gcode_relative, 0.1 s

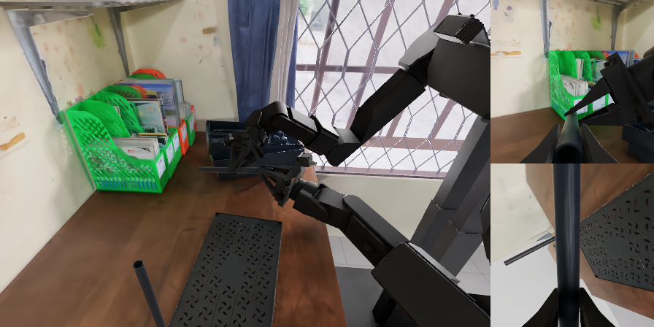R 548 6 248, 40 77 -50, -49 -28 -83, 16. L 465 55 280, 87 -45 20, -45 -89 0, 17. Camera 462 603 663, 8 -83 -55, -100 -9 0

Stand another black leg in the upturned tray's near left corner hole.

T1 G91 G1 X0.0 Y-0.2 Z-0.7 A0.0 B0.0 C0.0 S0.0
T2 G91 G1 X0.0 Y0.0 Z0.0 A0.0 B0.0 C0.0 S0.0
